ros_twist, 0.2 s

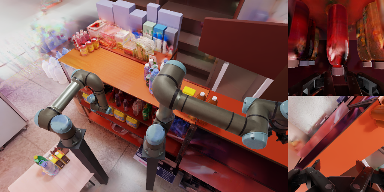R 3 -901 754, 23 -36 -91, 93 37 9, 88. L 705 210 196, 88 -38 -29, 40 92 0, 29. Camera -480 -291 1541, 63 8 -77, 12 -99 0

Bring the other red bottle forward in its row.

right_twist: {linear: {x: 0.000, y: 0.000, z: 0.000}, angular: {x: 0.00, y: 0.00, z: 0.00}}
right_gripper: {position: 0.088}
left_twist: {linear: {x: -0.002, y: -0.004, z: -0.027}, angular: {x: 0.00, y: 0.00, z: 0.00}}
left_gripper: {position: 0.000}
